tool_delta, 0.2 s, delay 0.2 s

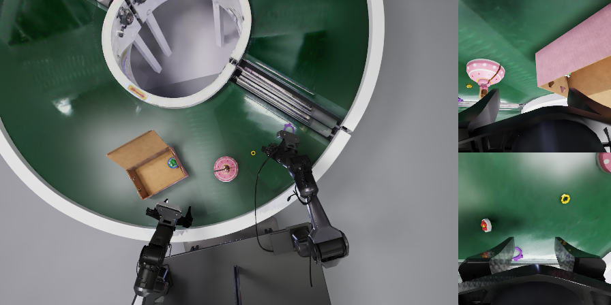R 194 1100 55, -14 96 26, -94 -21 27, 59. L -181 1031 -152, 13 76 64, -96 -5 26, 80. Camera 1189, 1 100 4, 100 -1 0

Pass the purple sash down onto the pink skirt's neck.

R460458515501478461501 L501498502501501500499
